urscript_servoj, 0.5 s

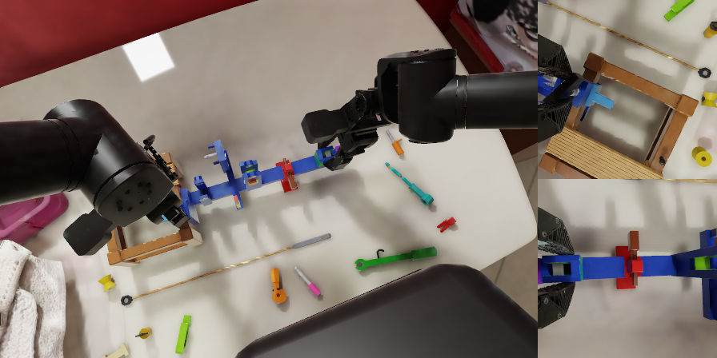R joints -68 -53 100 -106 -28 40 33, 378 -177 95, 1 29 -96, 100 -4 0, 30. L joints -118 23 -145 -111 -72 -41 -6, 351 160 180, 0 0 -100, 92 39 -1, 24. Camera 168 29 942, 23 -8 -97, -33 -94 0
servoj([-1.1786, -0.9231, 1.7421, -1.8529, -0.4925, 0.6988, 0.5691]) # right
rq_move(175) # right
servoj([-2.0552, 0.3953, -2.5390, -1.9379, -1.2555, -0.7094, -0.1119]) # left
rq_move(191) # left

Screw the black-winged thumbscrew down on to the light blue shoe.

rq_move(255) # right
servoj([-2.0626, 0.3989, -2.5387, -1.9467, -1.2524, -0.7083, -0.1221]) # left
rq_move(202) # left
